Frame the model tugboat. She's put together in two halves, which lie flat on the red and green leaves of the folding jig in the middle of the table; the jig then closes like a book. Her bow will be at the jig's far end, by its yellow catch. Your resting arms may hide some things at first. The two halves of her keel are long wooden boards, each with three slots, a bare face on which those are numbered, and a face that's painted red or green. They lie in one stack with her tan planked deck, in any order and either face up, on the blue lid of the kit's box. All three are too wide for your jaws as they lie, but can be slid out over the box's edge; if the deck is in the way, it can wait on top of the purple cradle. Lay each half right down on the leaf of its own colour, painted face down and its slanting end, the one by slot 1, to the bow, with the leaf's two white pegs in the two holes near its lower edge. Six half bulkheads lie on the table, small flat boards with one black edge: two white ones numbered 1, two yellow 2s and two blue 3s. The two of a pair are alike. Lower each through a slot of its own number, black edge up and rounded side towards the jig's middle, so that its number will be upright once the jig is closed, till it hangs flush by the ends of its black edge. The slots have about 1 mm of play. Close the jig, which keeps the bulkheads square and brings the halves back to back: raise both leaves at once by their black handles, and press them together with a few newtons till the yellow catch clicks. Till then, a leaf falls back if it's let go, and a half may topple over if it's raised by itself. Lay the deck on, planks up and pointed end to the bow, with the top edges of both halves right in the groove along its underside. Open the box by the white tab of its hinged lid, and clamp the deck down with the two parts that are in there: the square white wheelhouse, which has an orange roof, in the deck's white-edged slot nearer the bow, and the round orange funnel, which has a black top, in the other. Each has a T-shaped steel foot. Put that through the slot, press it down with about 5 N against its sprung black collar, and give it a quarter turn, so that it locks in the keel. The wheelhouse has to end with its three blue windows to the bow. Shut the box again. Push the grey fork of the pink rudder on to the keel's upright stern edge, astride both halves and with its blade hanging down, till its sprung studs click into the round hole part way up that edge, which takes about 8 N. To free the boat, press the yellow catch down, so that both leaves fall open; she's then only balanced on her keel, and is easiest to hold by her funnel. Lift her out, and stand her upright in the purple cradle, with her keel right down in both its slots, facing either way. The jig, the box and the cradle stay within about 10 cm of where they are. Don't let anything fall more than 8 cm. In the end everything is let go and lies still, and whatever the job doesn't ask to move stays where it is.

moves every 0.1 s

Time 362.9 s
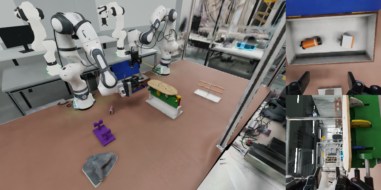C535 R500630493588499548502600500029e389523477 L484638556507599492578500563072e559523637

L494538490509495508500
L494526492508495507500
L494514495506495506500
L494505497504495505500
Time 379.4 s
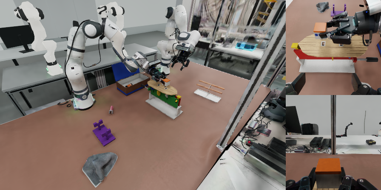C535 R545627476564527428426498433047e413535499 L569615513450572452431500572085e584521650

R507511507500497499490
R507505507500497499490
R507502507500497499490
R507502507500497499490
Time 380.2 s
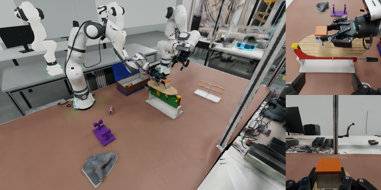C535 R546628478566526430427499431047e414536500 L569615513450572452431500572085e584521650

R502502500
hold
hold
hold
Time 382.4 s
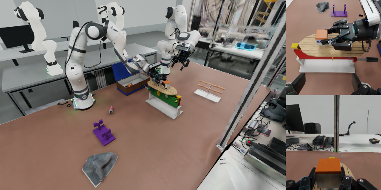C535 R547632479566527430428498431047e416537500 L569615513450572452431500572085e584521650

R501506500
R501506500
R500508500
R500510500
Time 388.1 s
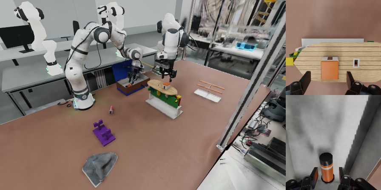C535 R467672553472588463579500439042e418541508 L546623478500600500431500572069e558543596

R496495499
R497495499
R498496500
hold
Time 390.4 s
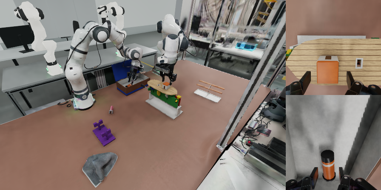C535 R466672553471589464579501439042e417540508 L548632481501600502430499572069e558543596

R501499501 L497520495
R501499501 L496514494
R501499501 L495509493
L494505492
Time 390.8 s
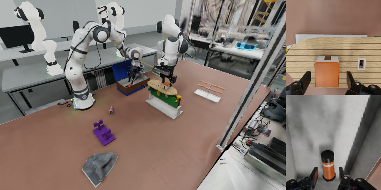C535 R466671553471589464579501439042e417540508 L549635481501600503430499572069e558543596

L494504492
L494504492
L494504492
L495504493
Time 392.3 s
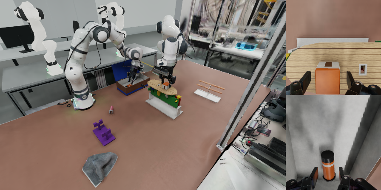C535 R466671553471589464579501439042e417540508 L547636479500600500431500572069e558544596

hold
hold
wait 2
L501501501501500500462
L500501501501500500462
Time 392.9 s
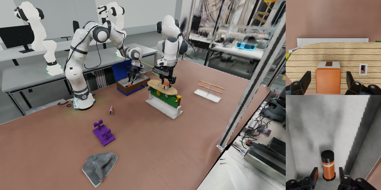C535 R466671553471589464579501439042e417540508 L547636479500600500431500572060e558544596

L500501501501500500463
L500500501501500500478
L500500501500500500487
L500500501500500500487
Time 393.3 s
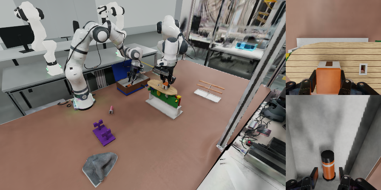C535 R466671553471589464579501439042e417540508 L547636479500600500431500572043e558544595

L500500501500500500487
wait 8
L500504501
L500507500
L500510500
L500513500
L500515500500499500490
L499516499
L499515499
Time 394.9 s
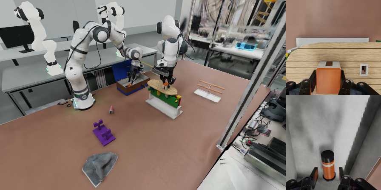C535 R466671553471589464579501439042e417540508 L547637479500600501431499572043e558544595

L499515500
L500515500
L500515500
L500515500
L500515500
L500515500
L500515500
L500515500500505500490
L500515500500511500490
L500515500500521500490
L500515500500529500490
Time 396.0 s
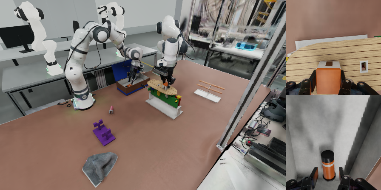C535 R466671553471589464579501439042e417540508 L547637479500600501441499581043e558544595

L500515500500535500490
L499515500500538500490
L499515500499539500490
L499515500499539499490
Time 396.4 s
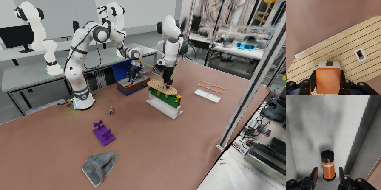C535 R466671553471589464579501439042e417540508 L547637479498600501475499597043e559544595

L499515500499540498490
L499515500499540498490
L499515500499541498490
L499515500499541498490
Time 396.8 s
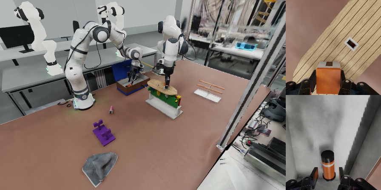C535 R466671553471589464579501439042e417540508 L548637479498600501515499599043e561544595

L499515500499541498490
L498515500498540498490
L499515500498538498490
L500515501499537498490
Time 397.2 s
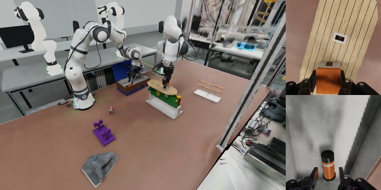C535 R466671553471589464579501439042e417540508 L547637479497600501552501585043e562544594

L501515502499530497490
L502515502499523497490
L503515502499514497490e509500499
L503515502499508497490e509500499
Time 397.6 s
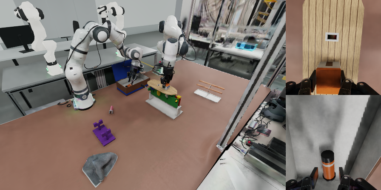C535 R466671553471589464579501439042e417540508 L546637478498600501569501572043e563544594

L503510503499504497490
L503506503499503498490
L503502503499503497490
L503499503499502497490
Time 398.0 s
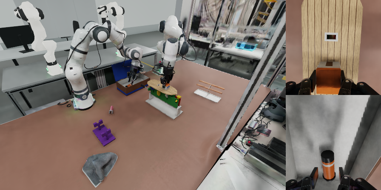C535 R466671553471589464579501439042e417540508 L546637478497600501570501571043e564544594

L503499503499502497490
L503499503499502497490
L503499503499502497490
L503499503499502497490
L503499503499502497490
L503499503499502497490
L503499503
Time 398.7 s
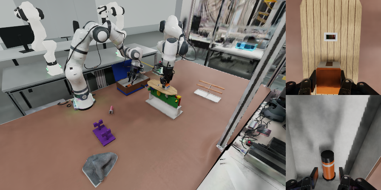C535 R466671553471589464579501439042e417540508 L546637478499600500572501569043e564544594

L503499503
L503500503
L503500502
L503500502
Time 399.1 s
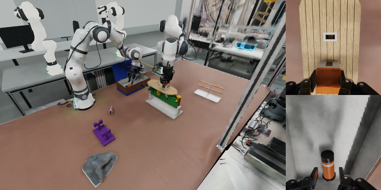C535 R466671553471589464579501439042e417540508 L547637479500600500573500569043e565543595

L503500502
L502500501
hold
hold
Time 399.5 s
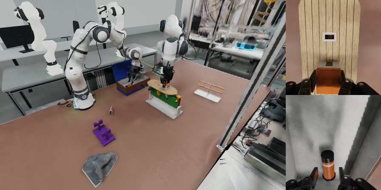C535 R466671553471589464579501439042e417540508 L547637479500600500572500570043e565543595

hold
hold
L500500500501500500525
L499500501501500500525
L499500501501500500525
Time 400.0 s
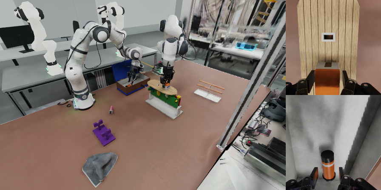C535 R466671553471589464579501439042e417540508 L547637480500600500572500570059e565543595

L499499500500500500515
L498497498
L498496497
L498496496
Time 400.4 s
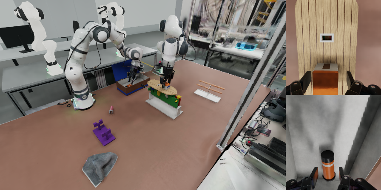C535 R466671553471589464579501439042e417540508 L547638480500600501572499570068e565543595

L498496497
L498497497
L498498497
L498499497
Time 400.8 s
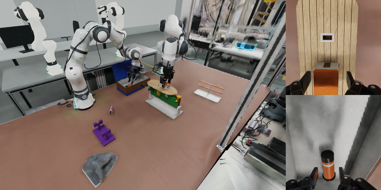C535 R466671553471589464579501439042e417540508 L547637480500600500572500570068e565542595

L498500497
L498500498
L498501498
L498501498
L498502499
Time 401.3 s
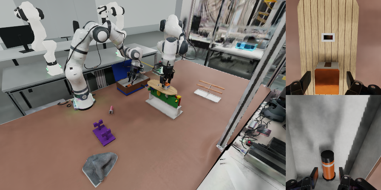C535 R466671553471589464579501439042e417540508 L547636480500600500572500570068e565542595

L499502499
L500502499
L500502499
L500502499
L500502499
hold
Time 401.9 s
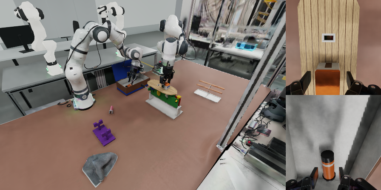C535 R466671553471589464579501439042e417540508 L547637479500600500572500569068e565543595

hold
hold
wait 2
R498507500
R496514499
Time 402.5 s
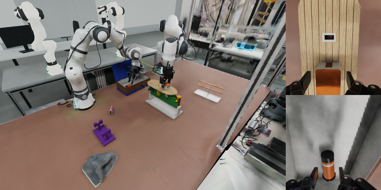C535 R466672553471588463579501439042e417541508 L547637479500600500572500570068e565543595

R495520498
R494525498
R494525497
R494523496
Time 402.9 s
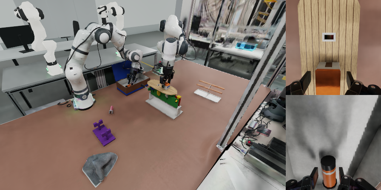C535 R465678553470588463579501439042e419543509 L547637479500600500572500570068e565543595

R495516496
R497509496
R498503496
R498501497
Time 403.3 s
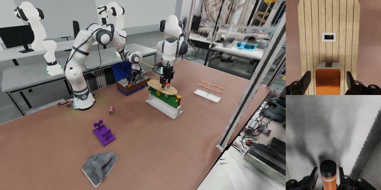C535 R465681552470588463579501439042e421544509 L547637479500600500572500570068e565543595

R498500497
R498500497
R497500496
R497499496
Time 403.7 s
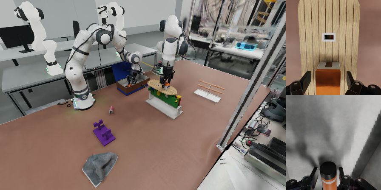C535 R464682553470588464579501439042e421544509 L547637479500600500572500570068e565543595

R498497496
R499495497
R500495498
R500496499
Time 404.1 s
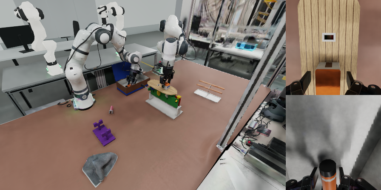C535 R464681552471589464579500439042e420543509 L547637479500600500572500570068e565543595

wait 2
R499502501
R500502501
R500502501
R500502502
R500502502
R500502502
R500502501
R501502501
R501502501
R501502501
R500502501
